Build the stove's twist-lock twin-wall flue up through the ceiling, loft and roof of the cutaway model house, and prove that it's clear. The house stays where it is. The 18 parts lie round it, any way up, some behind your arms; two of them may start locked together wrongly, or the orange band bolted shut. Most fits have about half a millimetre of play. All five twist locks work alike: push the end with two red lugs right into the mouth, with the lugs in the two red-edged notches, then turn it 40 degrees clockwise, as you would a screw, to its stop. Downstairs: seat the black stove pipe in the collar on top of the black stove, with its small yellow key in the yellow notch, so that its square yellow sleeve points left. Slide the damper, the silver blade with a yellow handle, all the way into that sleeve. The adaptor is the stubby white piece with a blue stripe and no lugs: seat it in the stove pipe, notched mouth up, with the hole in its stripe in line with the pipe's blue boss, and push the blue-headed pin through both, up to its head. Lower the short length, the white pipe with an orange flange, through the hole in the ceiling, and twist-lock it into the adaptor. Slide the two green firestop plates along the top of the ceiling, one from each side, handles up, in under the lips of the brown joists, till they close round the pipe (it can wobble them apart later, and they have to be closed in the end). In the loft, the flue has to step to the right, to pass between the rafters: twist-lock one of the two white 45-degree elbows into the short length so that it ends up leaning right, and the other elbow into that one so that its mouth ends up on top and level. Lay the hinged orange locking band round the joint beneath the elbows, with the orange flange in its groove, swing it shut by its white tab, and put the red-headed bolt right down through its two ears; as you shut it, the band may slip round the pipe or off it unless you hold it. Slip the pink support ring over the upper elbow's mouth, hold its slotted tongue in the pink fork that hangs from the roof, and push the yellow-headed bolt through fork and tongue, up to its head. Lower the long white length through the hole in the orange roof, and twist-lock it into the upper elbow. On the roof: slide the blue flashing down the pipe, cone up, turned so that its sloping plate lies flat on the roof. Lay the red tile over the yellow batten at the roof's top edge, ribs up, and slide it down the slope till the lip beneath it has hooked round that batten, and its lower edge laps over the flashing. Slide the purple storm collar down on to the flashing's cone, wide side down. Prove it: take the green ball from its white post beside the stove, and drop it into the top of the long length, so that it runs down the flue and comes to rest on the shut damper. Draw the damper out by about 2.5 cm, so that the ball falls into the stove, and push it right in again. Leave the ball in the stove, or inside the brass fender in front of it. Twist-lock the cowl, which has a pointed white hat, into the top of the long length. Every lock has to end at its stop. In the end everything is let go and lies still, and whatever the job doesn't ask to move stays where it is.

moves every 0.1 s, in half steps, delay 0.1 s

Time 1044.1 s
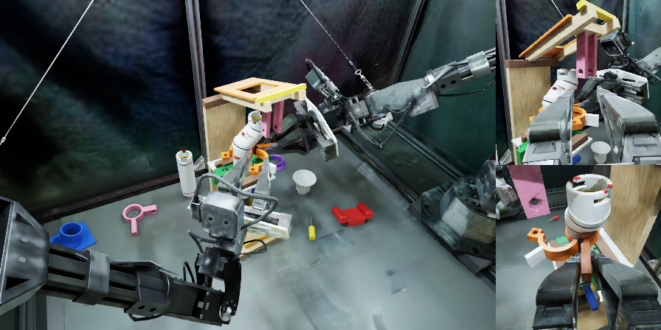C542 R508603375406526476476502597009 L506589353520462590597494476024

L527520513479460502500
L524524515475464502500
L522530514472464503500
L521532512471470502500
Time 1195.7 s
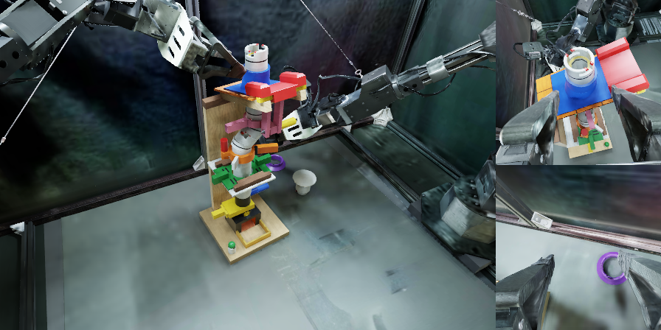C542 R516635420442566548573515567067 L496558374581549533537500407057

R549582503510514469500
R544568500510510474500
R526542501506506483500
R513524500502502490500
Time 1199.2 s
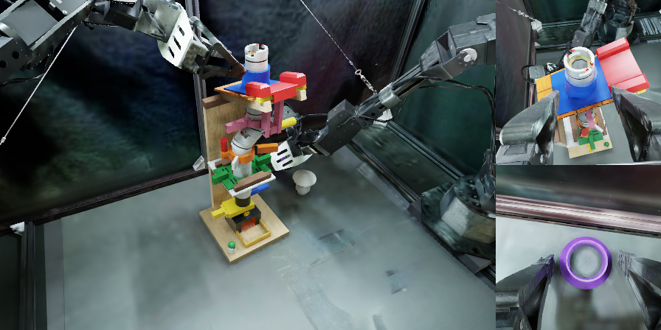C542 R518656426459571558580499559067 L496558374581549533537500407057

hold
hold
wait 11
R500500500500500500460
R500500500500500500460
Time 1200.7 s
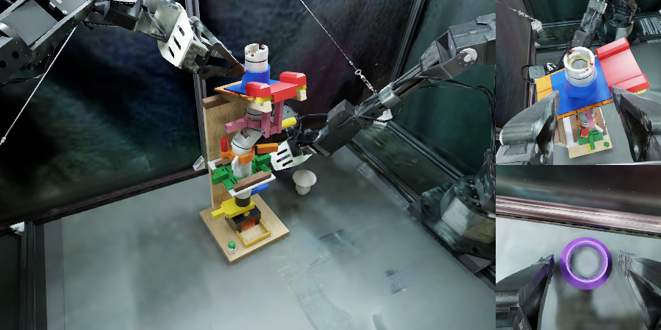C542 R518655427459571558581499559054 L496558374581549533537500407057

R498496499499500502460
R503504499498500499460
R503504499498500499460
R503504499498500499460
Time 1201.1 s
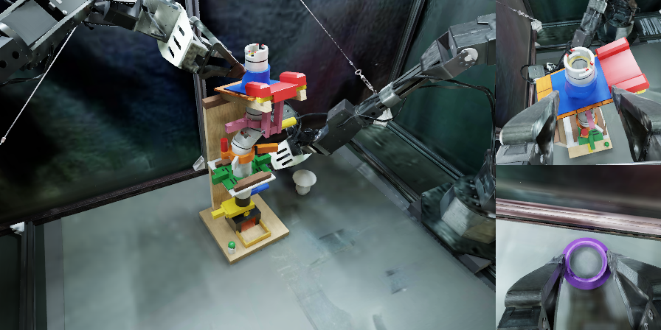C542 R518655427458570558581499559042 L496558374581549533537500407057

hold
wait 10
R500482500 L474516499498502504500
R498464499 L445532499499502506500
R492460498497498505490 L415550494497504507500
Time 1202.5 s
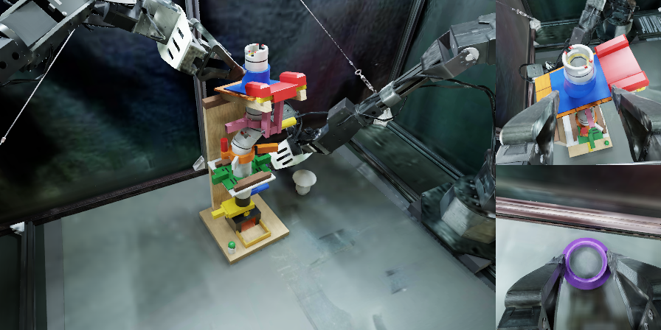C542 R519655426460572557580498560042 L494561374580551531536501407057

R484456501496498514490 L395556489497504507500
R479458502496496514490 L394558478496506505500
R481460502496494514490 L395560469496506505500
R478454499495492515490 L401556461496506500500
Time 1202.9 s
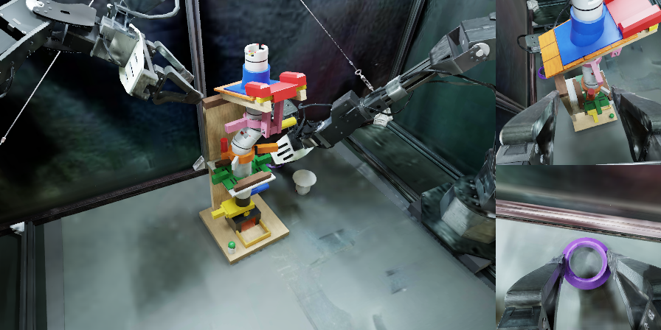C542 R517651426455572553578504562042 L476571371579555528532502405057

R475448497493490519490 L405556454495508497500
R468424492490482526490 L416548453496506494500
R464404483485476533490 L427544453499504493500
R466380473483468536490 L445536457500504491500
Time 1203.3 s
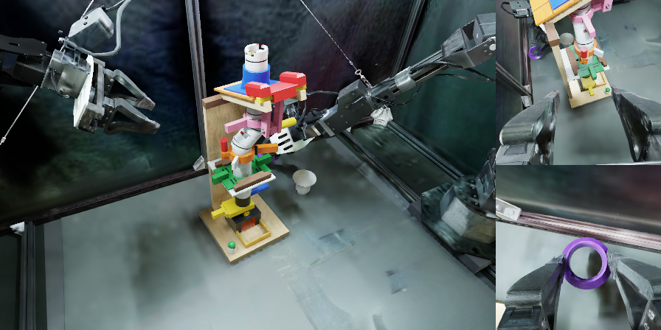C542 R512641424441568543570518569042 L460579364581554525528502404057

R470366469482462538490 L456528462500504491500
R482358463484460535490 L475518478498502495500
R492356459488460532490 L490510489
R500352456494460528490 L498506495
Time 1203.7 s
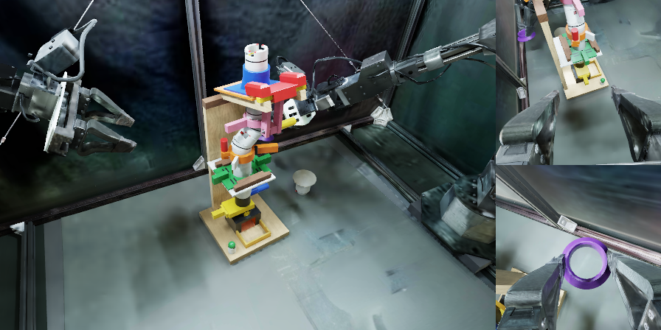C542 R509620418421558519547537580042 L455582360582552524527502404057

R502348457496462527490 L499506497
R508346459500464524490 L499506497
R512346464502466521490 L498504499
R512360468505472518490 L498504499
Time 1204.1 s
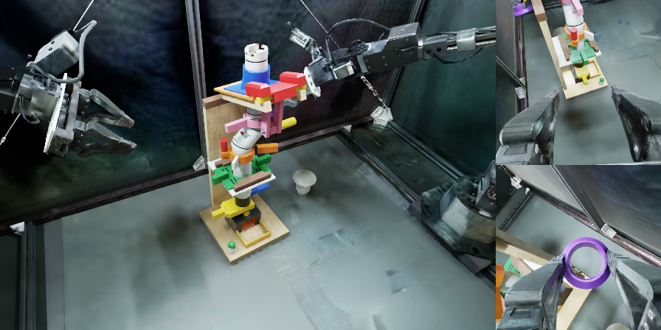C542 R511597410412548499523544587042 L455582359582551524527502404057

R512378468507474514490 L500504500
R507394470507478510490 L499504502
R506402472507480508490
R504406473509480504490
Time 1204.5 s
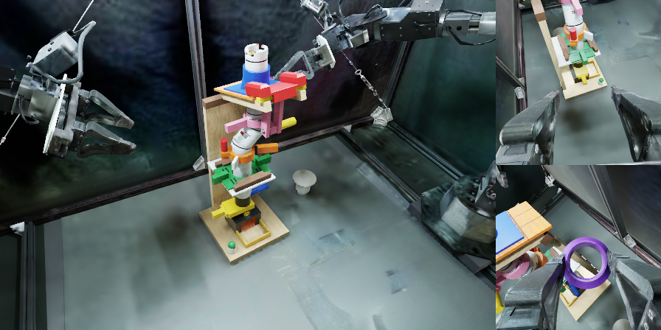C542 R513580404411545487508541591042 L455582359583551524527501404057

R501408474509480504490
R495410472510480502490
R489410471513480501490
R479416464513478500490
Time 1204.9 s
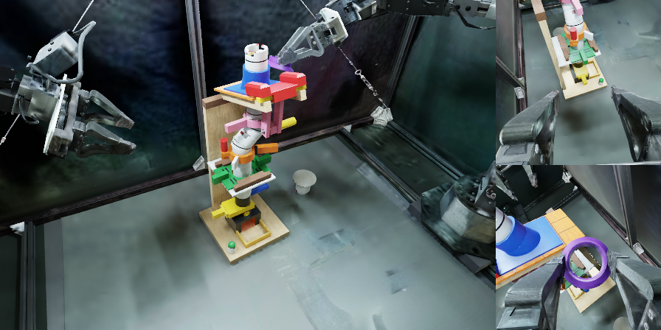C542 R514567401414546479497536593042 L455583359583551524527501404057

R472424461513476500490
R477450468507484499490
R485472480502492501490
R492484490
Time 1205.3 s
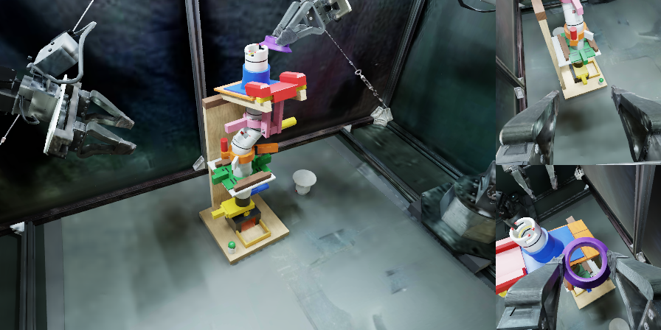C542 R511559396417549474488530595042 L455583359583551524527501404057

R492486494
R494486495
R494486495
R494490493
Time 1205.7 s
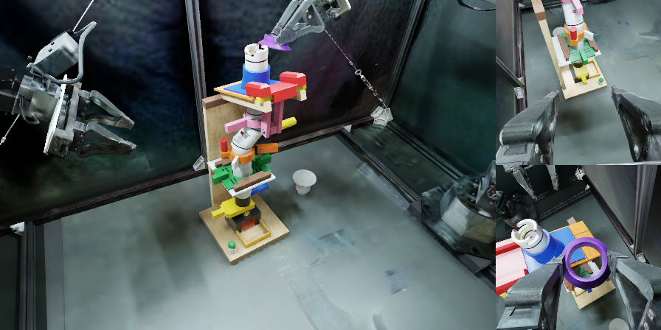C542 R511559396417549474488530595042 L455583359583551524527501404057

R494492493
R497496497
hold
hold
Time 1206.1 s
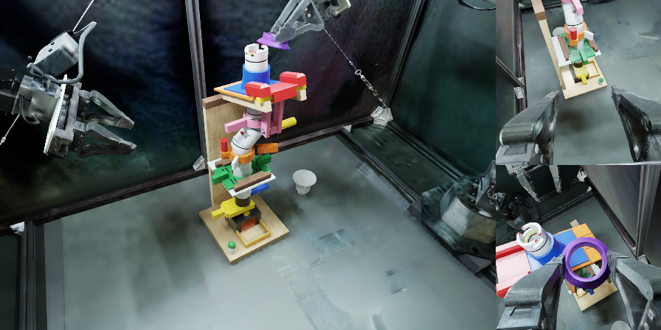C542 R510558396417548473487531594042 L455583359583551524527501404057

hold
R494484493505496498490
R488470483508490497490
R487470476511488496490
R489478475509488495490
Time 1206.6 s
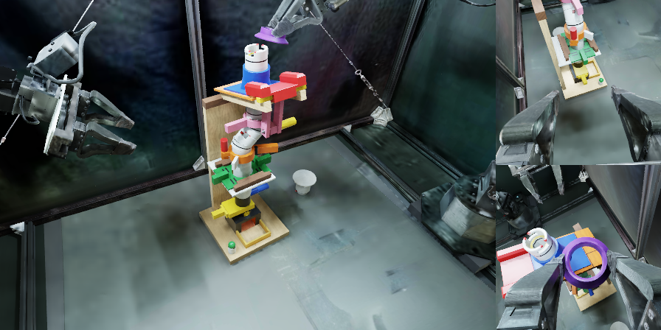C542 R509554394418550471484528595042 L455583360583551524527501404057

R492486479509490495490
R492488483507492494490
R492490483507492494490
R494492484507494494490
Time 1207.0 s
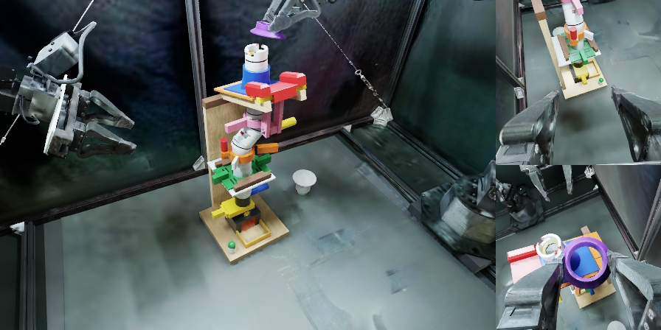C542 R507551391421553469480525595042 L455583360583551524527501404057

R494494484507494494490
R494494484507494494490
R495496482508494493490
R493494481508494493490
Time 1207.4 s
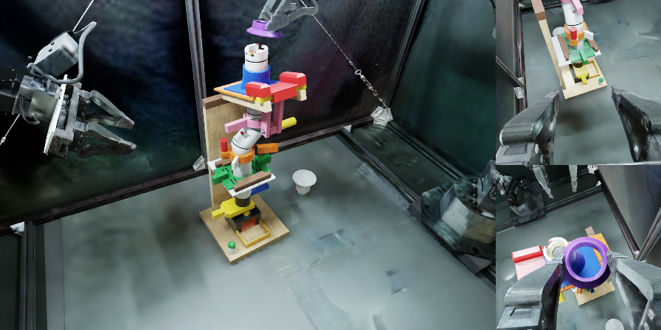C542 R506550388424557469477522595042 L455583360583551524527501404057

R493494481508494493490
R495496482508494493490
R494494484508494493490
R494494484508496493490
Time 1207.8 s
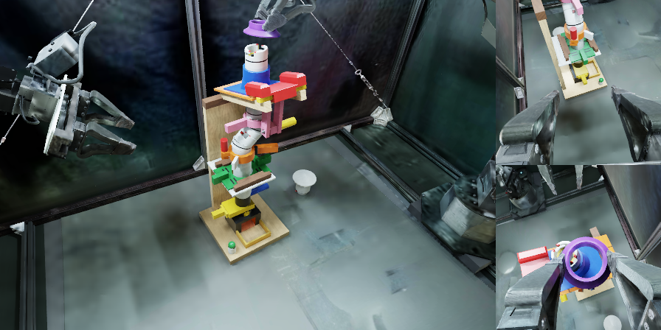C542 R504549385427561468475519595042 L455583360583551524527501404057

R495494482508496493490
R495494482510496493490
R498494481510496493490
R497494483510496493490
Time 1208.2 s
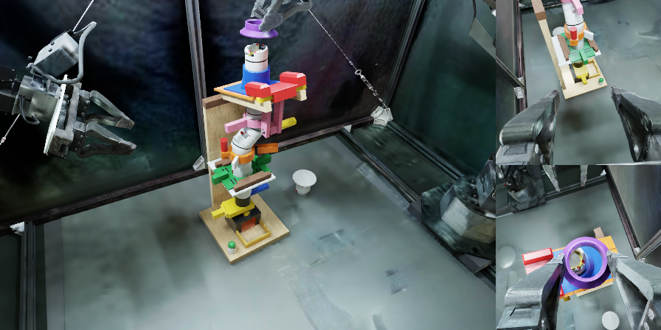C542 R503548382431565469473516595042 L455583359583551524527501404057

R497496483510496493490
R497494483510498493490
R499494484510500493490
R497494483510500493490
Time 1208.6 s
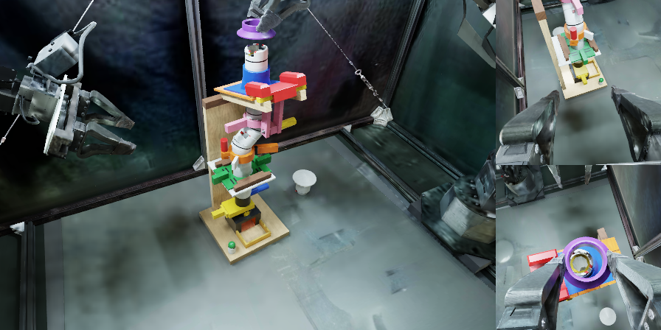C542 R502547379434569471472513595042 L455583359583551524527501404057

R501502489507500494490
R503512495
R504516502
R504522502
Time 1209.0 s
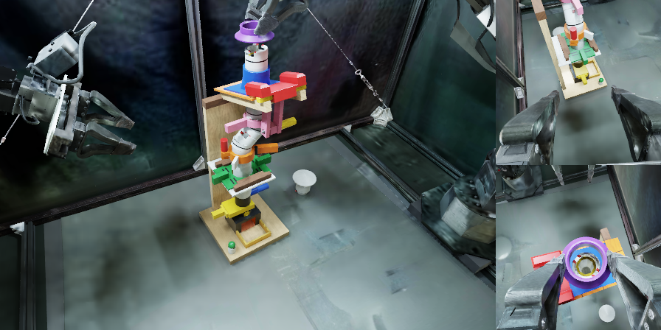C542 R501549377436572473472512595042 L455583359583551524527501404057

R506512501
R509502500
R512496499
R512496499
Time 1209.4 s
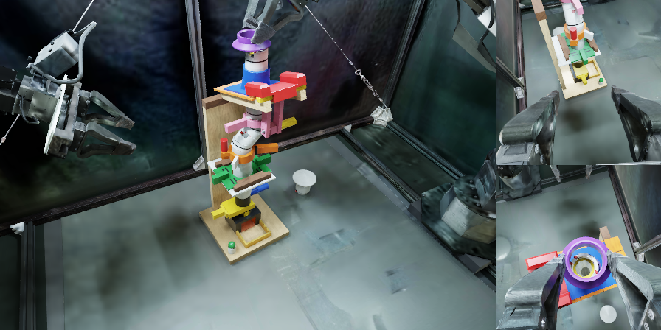C542 R500551378436572473473512595042 L455583359583551524527501404057

R512494499
R512494499
R508496497
hold
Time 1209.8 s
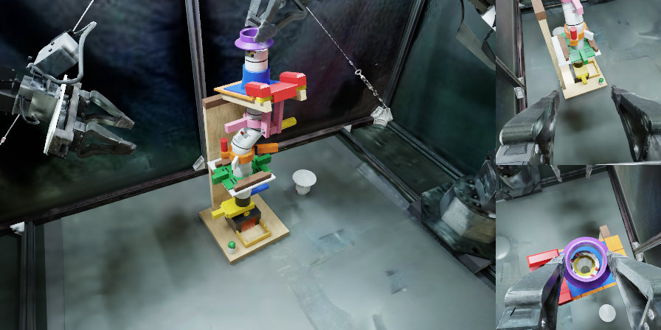C542 R501550377436572473472511596042 L455583359583551524527501404057

hold
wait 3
R502502501
R503506499
R502508501
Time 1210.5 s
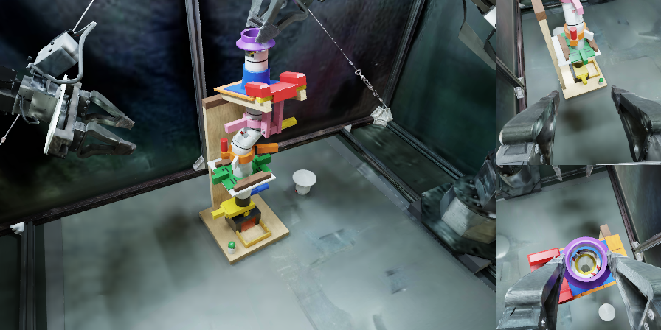C542 R502551377436572473472510596042 L455583359583551524527501404057

R502508501
R500506500
R500506500
R500506500
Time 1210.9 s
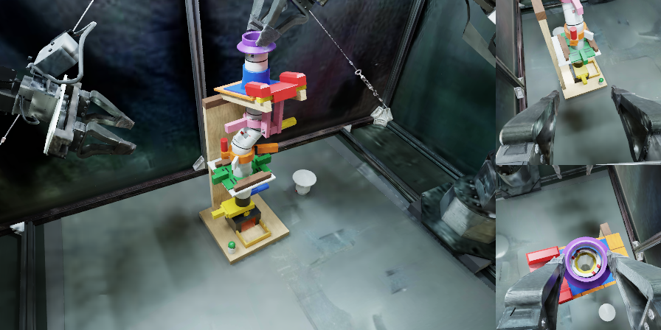C542 R502552377436572474472510596042 L455583359583551524527501404057

R501506498
R500510500
R500516500
R500516500
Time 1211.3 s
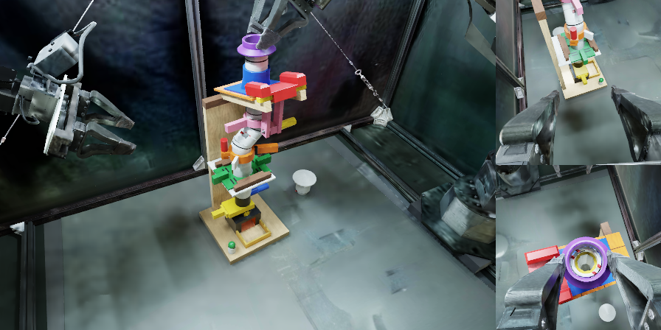C542 R502553377436572474472510596042 L455583359583551524527501404057

R500516500
R501516498
R501508498
R499504497
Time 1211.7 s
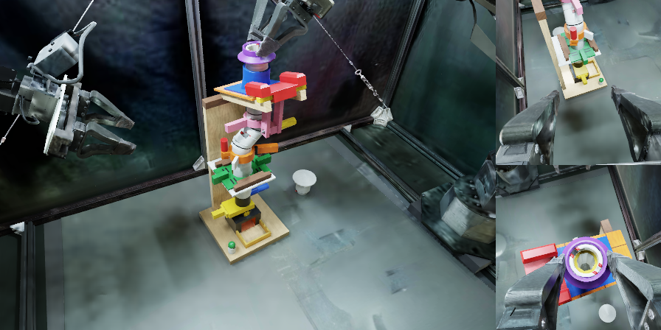C542 R502556377436572474472510596042 L455583359583551524527501404057

hold
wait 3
R500506500
R500512500
R500512500501500498490
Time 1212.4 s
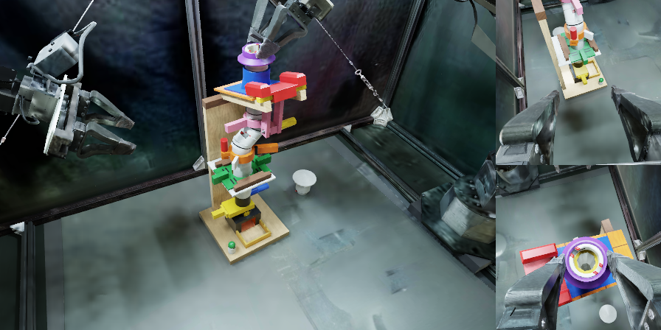C542 R502557377436572473472510595042 L455583359583551524527501404057

R500512500
R501516498
R502512501501500498490
R500506500
